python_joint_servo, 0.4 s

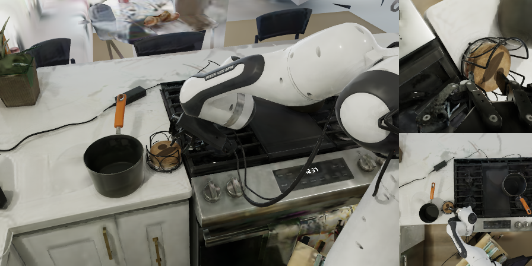R joints -8 -5 -12 -137 39 151 19, 551 -154 76, 46 18 -87, 82 28 49, 42. Camera 83 480 757, 41 -66 -62, -85 -53 1
arm.servo_j([-0.131, -0.091, -0.203, -2.398, 0.685, 2.640, 0.333])
arm.gripper.move(0.042)

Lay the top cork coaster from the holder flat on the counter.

arm.servo_j([-0.116, -0.040, -0.202, -2.396, 0.764, 2.681, 0.239])
